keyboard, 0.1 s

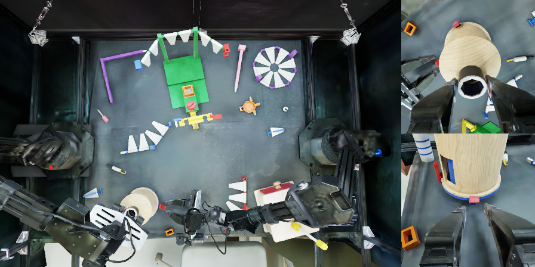R -95 817 -182, -96 26 14, 14 0 99, 24. L -184 690 -170, -1 100 0, -87 0 49, 36. Camera 857, 2 100 9, 100 -2 0

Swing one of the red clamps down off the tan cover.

R> z2 L> x36
